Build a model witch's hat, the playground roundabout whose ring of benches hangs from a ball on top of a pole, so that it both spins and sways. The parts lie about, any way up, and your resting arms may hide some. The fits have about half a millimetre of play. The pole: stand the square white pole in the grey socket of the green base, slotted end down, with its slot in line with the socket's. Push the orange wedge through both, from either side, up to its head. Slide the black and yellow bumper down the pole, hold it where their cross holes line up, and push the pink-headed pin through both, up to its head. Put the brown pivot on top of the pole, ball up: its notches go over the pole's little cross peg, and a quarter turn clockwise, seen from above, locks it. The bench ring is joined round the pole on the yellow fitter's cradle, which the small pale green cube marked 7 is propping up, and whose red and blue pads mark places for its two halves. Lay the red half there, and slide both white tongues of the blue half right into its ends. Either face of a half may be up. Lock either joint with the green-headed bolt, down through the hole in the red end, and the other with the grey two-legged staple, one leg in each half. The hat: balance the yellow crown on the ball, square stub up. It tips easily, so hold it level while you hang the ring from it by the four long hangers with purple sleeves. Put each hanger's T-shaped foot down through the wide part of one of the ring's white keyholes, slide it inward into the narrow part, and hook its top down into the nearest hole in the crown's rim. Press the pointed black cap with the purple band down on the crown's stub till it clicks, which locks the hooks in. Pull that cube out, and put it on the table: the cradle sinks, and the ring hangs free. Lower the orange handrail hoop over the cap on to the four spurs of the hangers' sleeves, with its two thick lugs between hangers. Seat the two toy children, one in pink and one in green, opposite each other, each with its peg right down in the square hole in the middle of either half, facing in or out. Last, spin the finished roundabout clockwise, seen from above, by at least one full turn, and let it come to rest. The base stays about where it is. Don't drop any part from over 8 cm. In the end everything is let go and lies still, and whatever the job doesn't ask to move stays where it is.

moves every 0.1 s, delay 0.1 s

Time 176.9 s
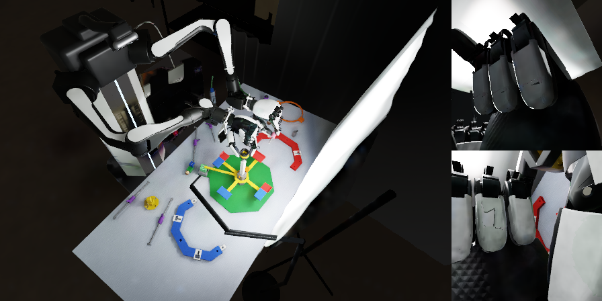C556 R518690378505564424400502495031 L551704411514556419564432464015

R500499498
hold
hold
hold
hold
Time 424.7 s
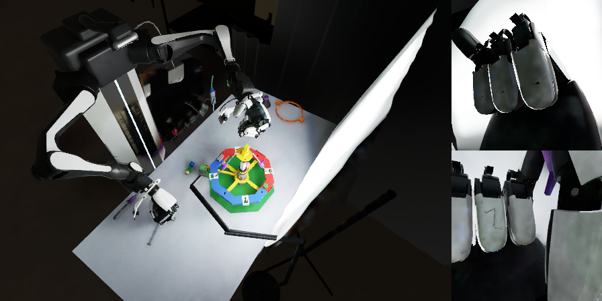C556 R431749333494598483407500537015 L513637373481421441557540428033

L534499492502509506505
L528510488508510509505
L522516485510510512506
L517517484510508514505
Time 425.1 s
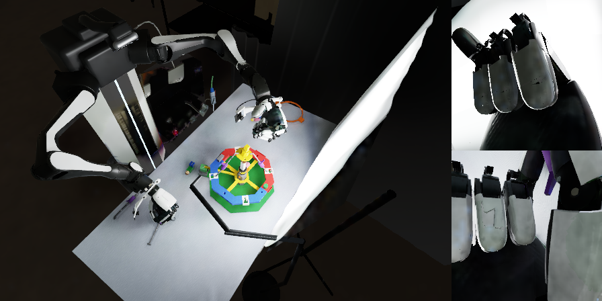C556 R431749333494598483407500537015 L526638371483421442542548423034

L513516484509506516505
L509516483509505516505
L507516483509503516505
L506517483509503516505
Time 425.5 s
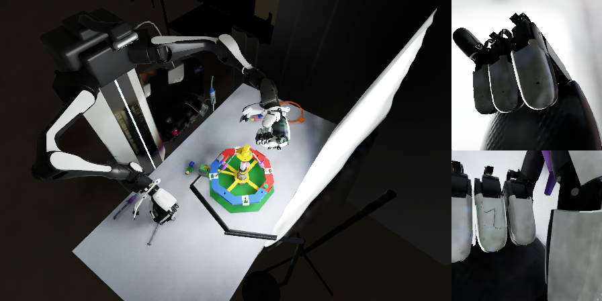C556 R431749333494598483407500537015 L532644365497426433523565428035

L505518484509502516505
L505519484510502516505
L503519485509501515505
L502517486508500514505
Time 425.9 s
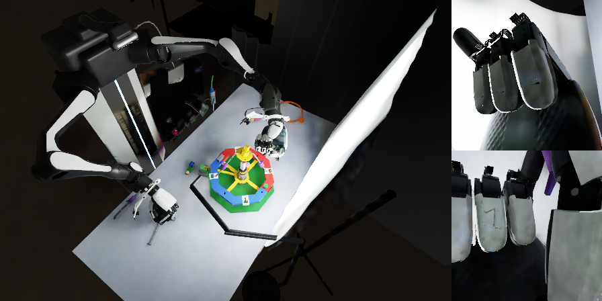C556 R431749333494598483407500537015 L534650360512437424505577437036

L501516488507500511505
L501515489507500510505
L502514491507500510505
L501513492506500509505
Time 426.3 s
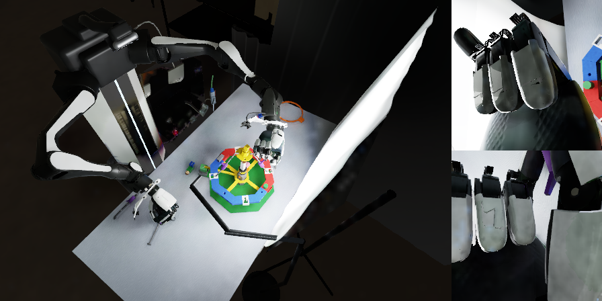C556 R431749333494598483407500537015 L536657355523448418492583445037

L500508495503500504505
L499503497501500501505
R504488499501500499490
R507475499502500498490
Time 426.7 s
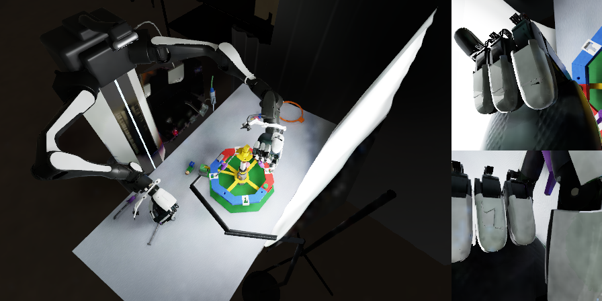C556 R431749333493598484407500537015 L536659354526453416487585449038

R522475497504501495490
R534479492506502491490
R538485491507502490490
R538486491507502491490
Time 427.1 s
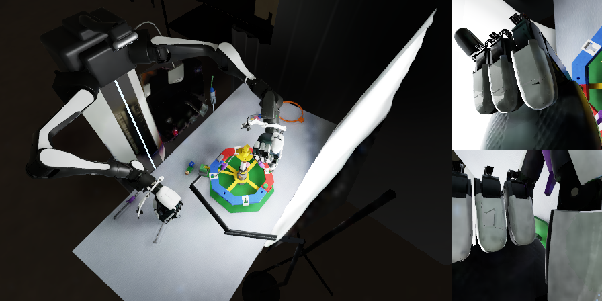C556 R439743333499600491407503537015 L535659354526453416487585449039

R538485492507501491490
R540483493508500490490
R526488495505500493490
R525487494504499494490
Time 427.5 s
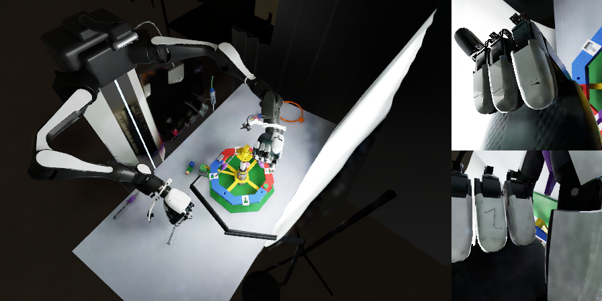C556 R452738331510599501408509539015 L536659354526453416487585449039

R530486494506498493490
R537483493507498492490
R526486493504499494490
R526487493504497495490
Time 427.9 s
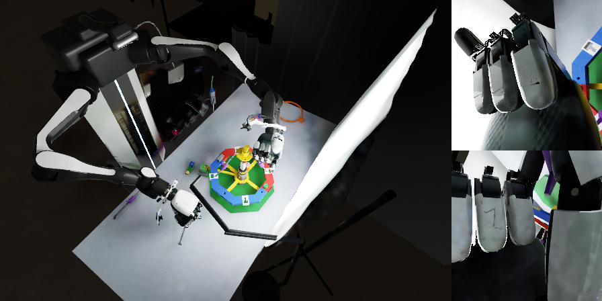C556 R462734329518598509408513538015 L536659354526453416487585449039

R530486492506495496490
R537484491507494495490
R525487492504497495490
R525490490504495498490
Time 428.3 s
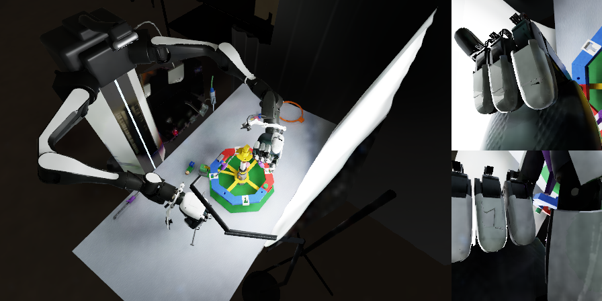C556 R473730327523596519407516533015 L536659354526453416487585449039

R531493490508492501490
R537491490509492501490
R539485492511495498490
R539482498513497497490
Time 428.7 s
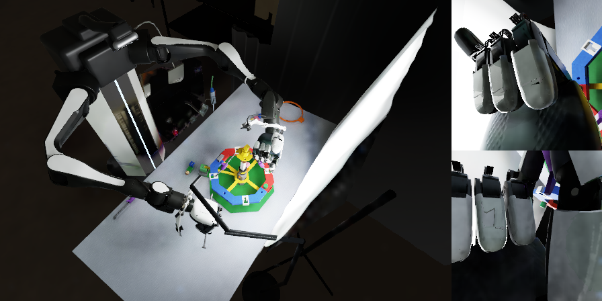C556 R483728324519593530404512526015 L536659354526453416487585449039

R538481501513497498490
R535477504511497497490
R533473507511498495490
R532470509512499494490
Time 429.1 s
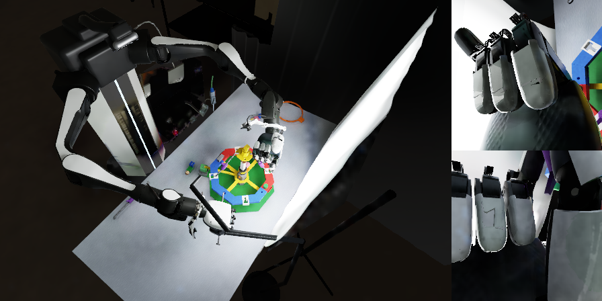C556 R495721324521586547404510524015 L536659354526453416487585449039

R521481506507499496490
R518480508508497497490
R520475513511495497490
R521474514511494497490
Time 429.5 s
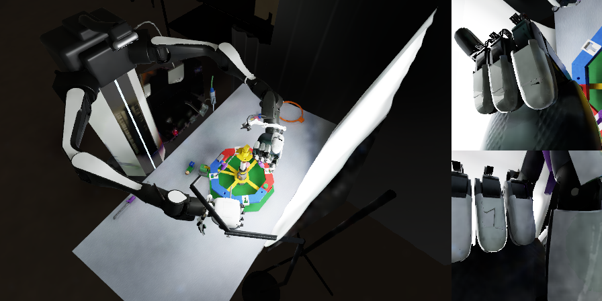C556 R503713328523578559403512522015 L536659354526453416487585449039

R522474520511493497490
R520478527511491499490
R518481527510491500490
R518483530508492501490
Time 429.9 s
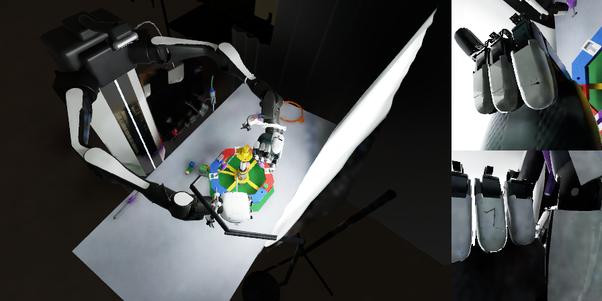C556 R510705335518568571402511515015 L536659354526453416487585449039

R516486529506494501490
R515488528505495501490
R512490523504496501490
R509493515503497501490
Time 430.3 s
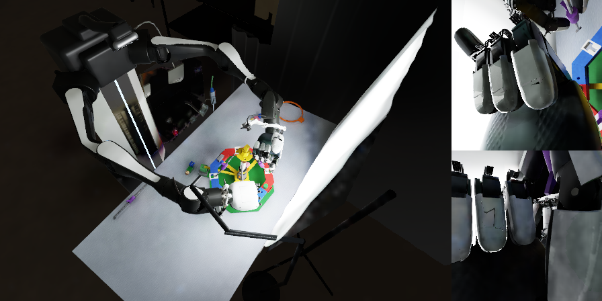C556 R515700345511560579401508508015 L536659354526453416487585449039

R506497512
R505501510502499500490
R504503509
R503504508
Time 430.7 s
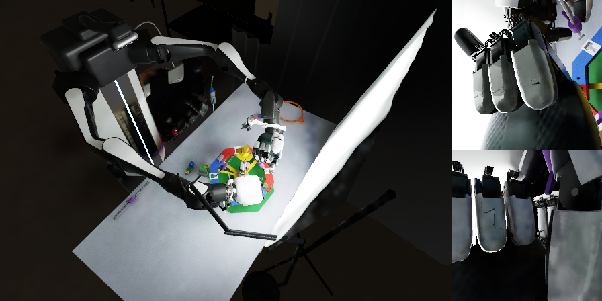C556 R517699349509558581400507506015 L536659354526453416487585449039

R502505507501499501490
R501504506
R502504506
R502503504
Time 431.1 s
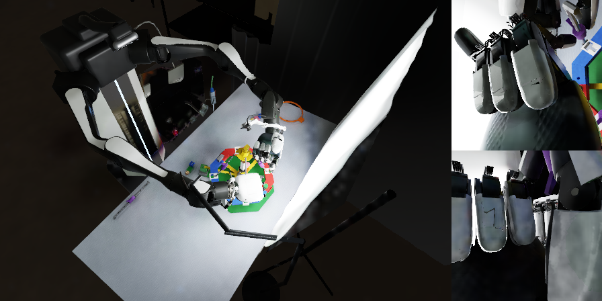C556 R518701352507558581400506505015 L536659354526453416487585449039

R500502502
hold
hold
R500500498
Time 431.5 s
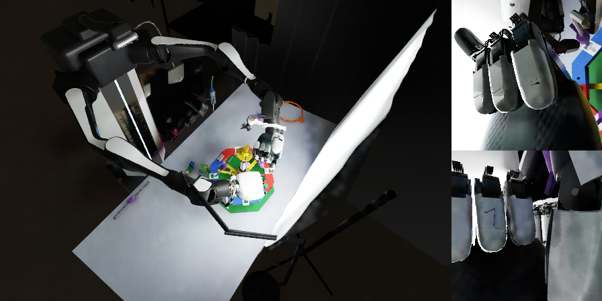C556 R518702354507558581400506504015 L536659354526453416487585449039

R500499497
R500500498
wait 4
R500502498501501500490
R499504497501501501490
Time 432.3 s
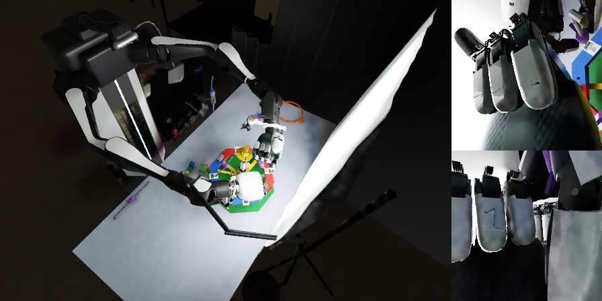C556 R518701353507557582400506504015 L536659354526453416487585449039

R499505495500502501490
R499505496499502500490
R499505499499502499490
R499506500500502499490
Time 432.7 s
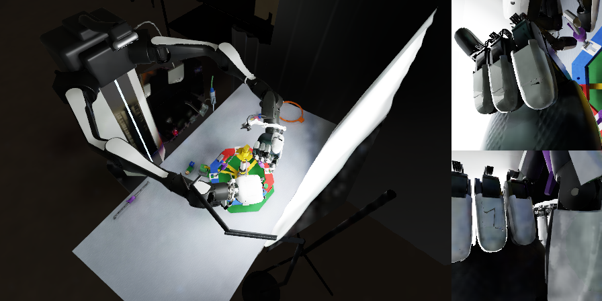C556 R518703352510557581400506508015 L536659354526453416487585449039

R498507499500503499490
R498508498499503499490
R497508499499502499490
R498508500499502499490
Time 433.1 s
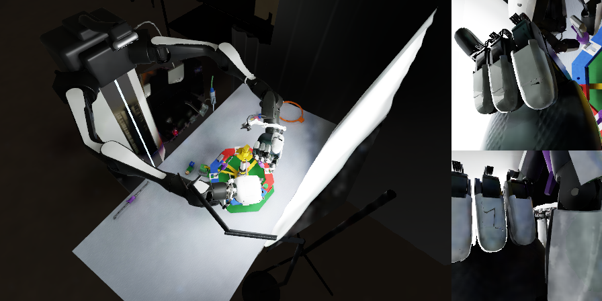C556 R518705352514556581401508511015 L536659354526453416487585449039

R499506500498502500490
R500500500500500500490
R500500500
hold
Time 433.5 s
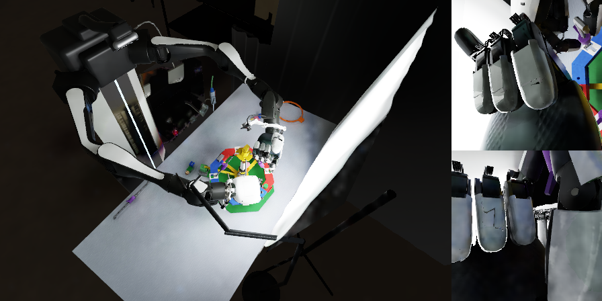C556 R518705352515556581401509512015 L536659354526453416487585449039

hold
hold
R500500501499501500490
R501500502498501500490
R500500503497500499490
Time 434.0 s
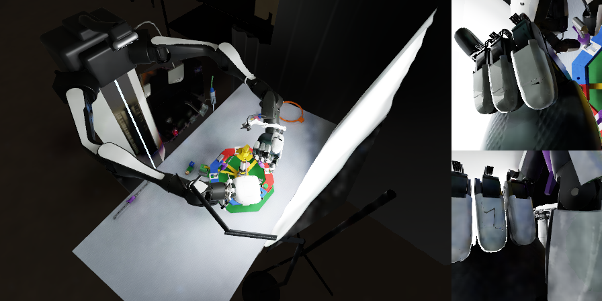C556 R518705352516557581401509513015 L536659354526453416487585449039

R500499503497500499490
R500499503
R500500503497501499490
R501499503497501499490
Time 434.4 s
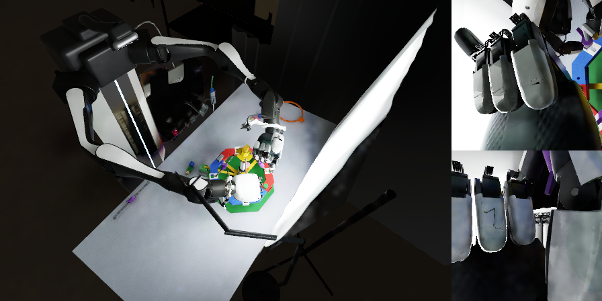C556 R518706354516560579401510512015 L536659354526453416487585449039

R501499503497501499490
R501499502497501499490
R501499503497501499490
R501499502497501499490
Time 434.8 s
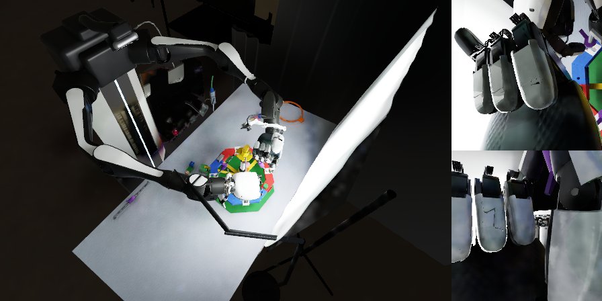C556 R518707354516562576401511512015 L536659354526453416487585449039

R501499502497501499490
R500499502497501499490
R501499503497501499490
R501501503
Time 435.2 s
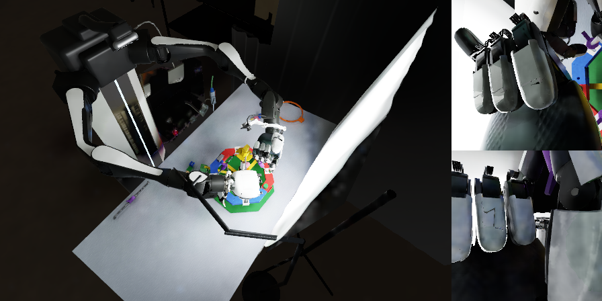C556 R518707355517565574402512513015 L536659354526453416487585449039

R501503502
R501504501
R501504501
R501503501
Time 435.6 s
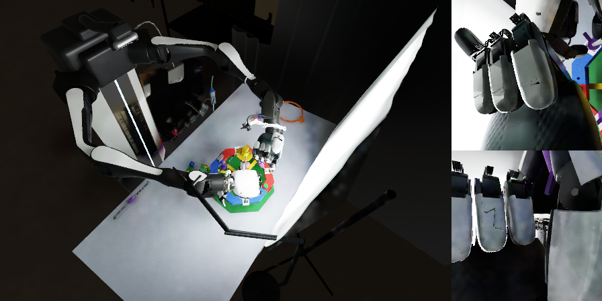C556 R518707355518565573402512513015 L536659354526453416487585449039

R501502502
R501500502
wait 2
R501497502499499500490
R500494502
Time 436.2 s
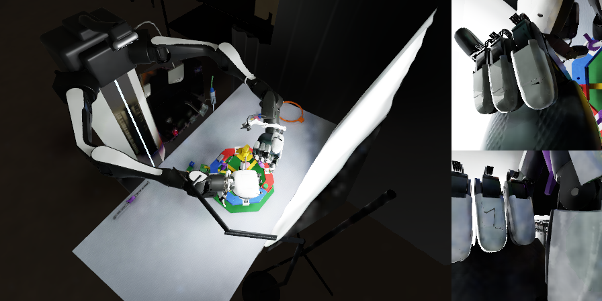C556 R518708356518566573402512513015 L536659354526453416487585449039

R499495502
R500498501
R501503501
R501503501
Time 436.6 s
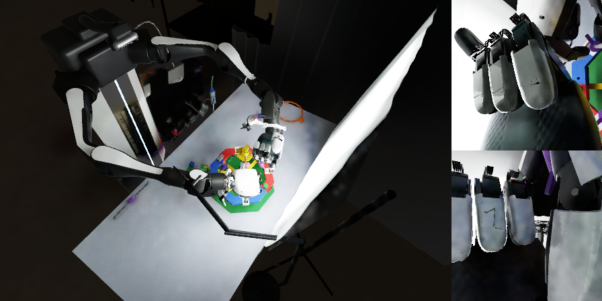C556 R518708356517567573401512512015 L536659354526453416487585449039

hold
R501500503
R501500503
R501500502
R500497500
R500495498
R499493495501500499490
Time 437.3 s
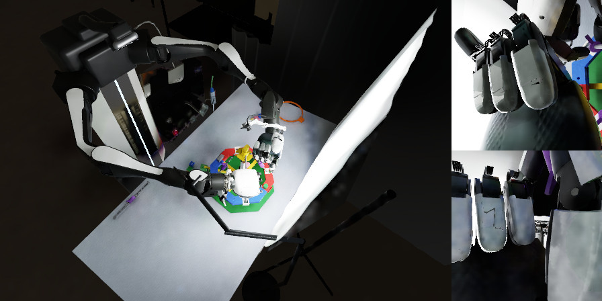C556 R519708356517566573401512512015 L536659354526453416487585449039

R499494495
R499498497
R500502500
R500503500
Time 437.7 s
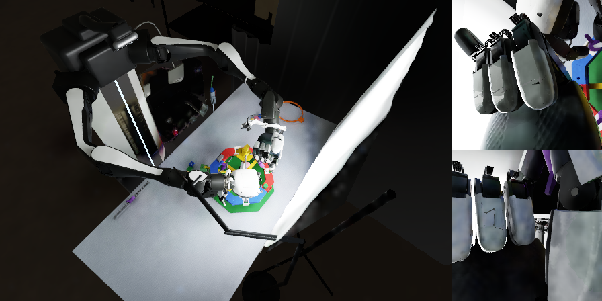C556 R518707356517565574401513512015 L536659354526453416487585449039

R500502498
hold
hold
hold
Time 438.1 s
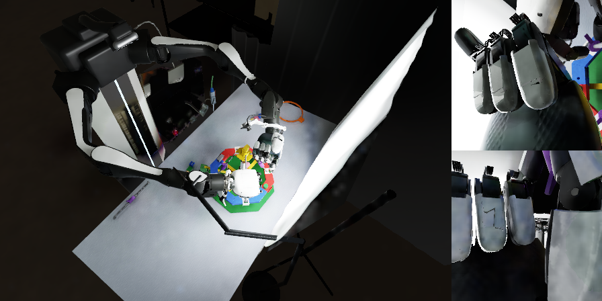C556 R519707356518565574402513512015 L536659354526453416487585449039

R499499499
R498498498500499499490
R499499497
R499502498
R500502500
R500501500
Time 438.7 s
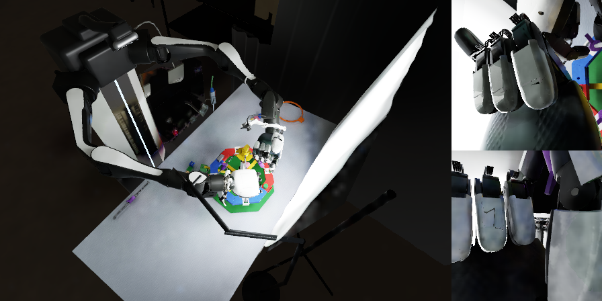C556 R518707356517565574402514511015 L536659354526453416487585449039

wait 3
R499498498
R499495497501501499490
R499495496
R499500497
R500503500
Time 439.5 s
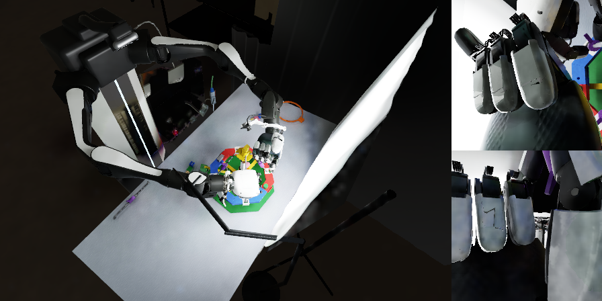C556 R518707356518564575402514512015 L536659354526453416487585449039

R499504501500499500490
R499502499
hold
hold
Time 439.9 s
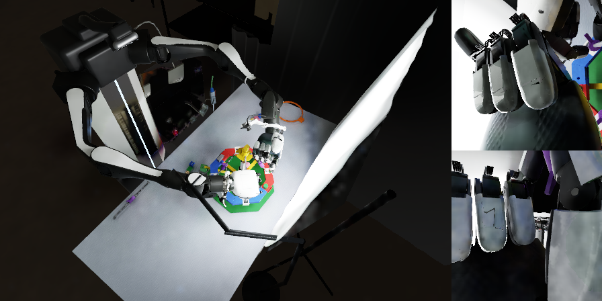C556 R518708356518564575402515511015 L536659354526453416487585449039

hold
R499501499
R498502498
R499503499
R500504500
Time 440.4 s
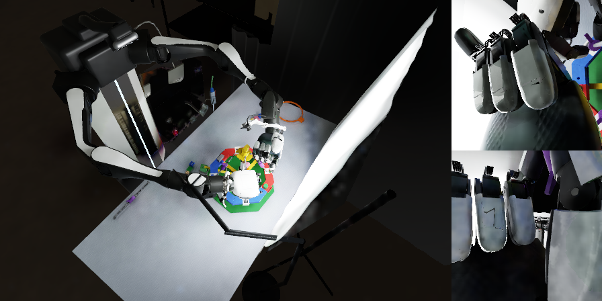C556 R518708356518564575402515511015 L536659354526453416487585449039

R500505500
R499504500
R499504501
R499504501
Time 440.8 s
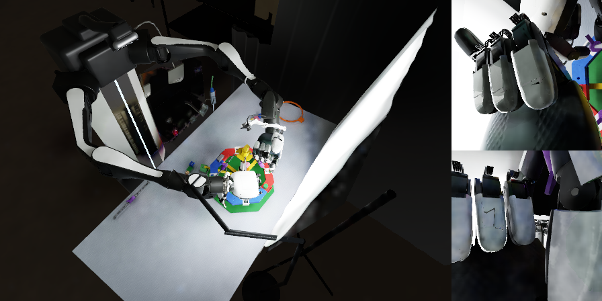C556 R518709356518564575402515511015 L536659354526453416487585449039

R499505500501499500490
R499505500
R500504501
R500503501
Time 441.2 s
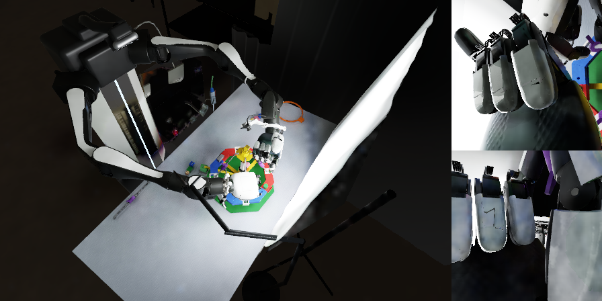C556 R518710355518563575402515511015 L536659354526453416487585449039

R499501502
R499501502
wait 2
R500500501500500500521
R500500501500500500521
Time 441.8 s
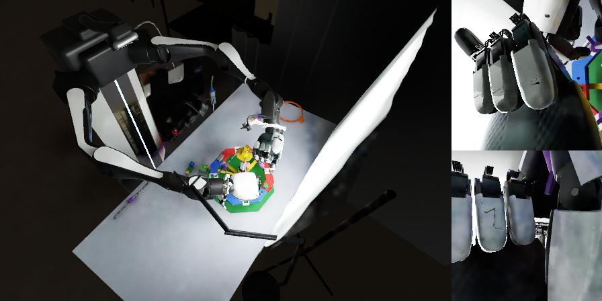C556 R518711355518563575402515511015 L536659354526453416487585449039

R500500500500500500516
R500500500500500500511
R496490487500500500507
R493480474500501500506
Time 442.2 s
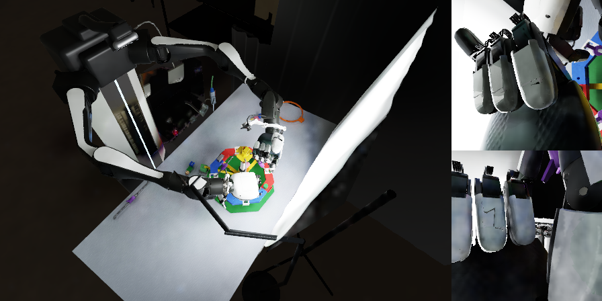C556 R518711356517563576402515510025 L536659354526453416487585449039

R481485472499501499516
R471493471498503498515
R466503476498502500512
R462508482498502501515
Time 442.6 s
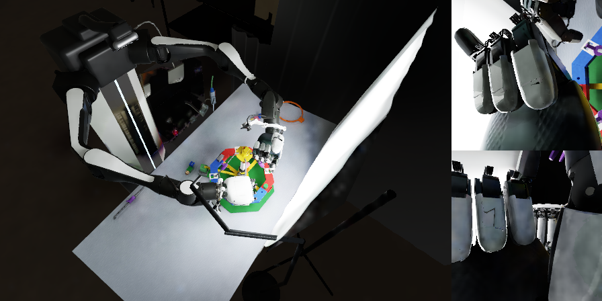C556 R512707349518564575402516510034 L536659354526453416487585449039

R460507485498503501513
R458507488498503502510
R458508487497504503513
R458510488496505503511
